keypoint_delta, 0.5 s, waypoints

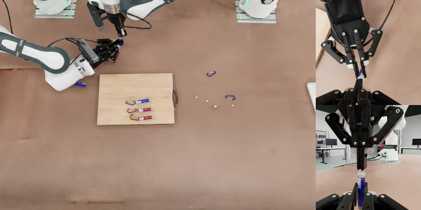R -167 951 617, 78 2 62, 62 2 -78, 13. L -157 902 622, -3 100 -1, -39 0 92, 2. Camera 1030, 0 95 32, 100 0 0

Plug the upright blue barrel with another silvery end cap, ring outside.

R506488501508496491493495511 L514509505486498488482498496
